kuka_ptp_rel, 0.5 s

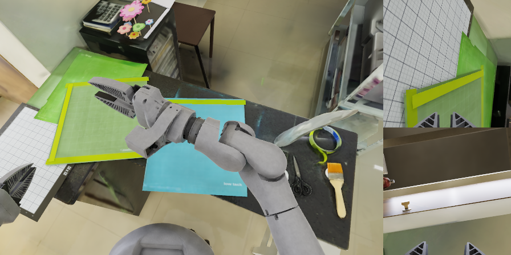R joints -28 -38 -26 -90 -29 43 16, 584 44 310, 42 91 0, 16 -7 98, 35. L joints 99 71 4 -145 -152 -56 -1, 447 328 92, 86 7 -50, 50 4 87, 11. Camera 289 -203 707, 45 6 -89, 4 -100 -5

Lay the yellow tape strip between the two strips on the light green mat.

END
